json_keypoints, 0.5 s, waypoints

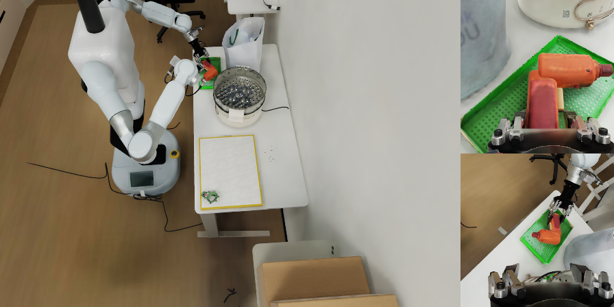R 377 -14 342, 6 64 -76, 70 52 50, 76. L 423 340 36, 41 -51 -76, -78 -63 0, 51. Camera 469 -1011 1415, 4 45 -89, 100 -8 0
{"right": {"points": [369.7, -91.6, 433.6, 343.8, -39.3, 318.3, 410.4, 10.5, 365.7]}, "left": {"points": [374.0, 400.7, 126.9, 395.3, 317.7, 35.7, 450.4, 362.3, 35.5]}}

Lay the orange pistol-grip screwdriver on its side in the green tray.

{"right": {"points": [369.9, -91.6, 433.7, 343.8, -39.4, 318.4, 410.5, 10.6, 365.8]}, "left": {"points": [375.7, 401.5, 125.1, 390.5, 313.7, 33.5, 458.7, 368.8, 33.7]}}
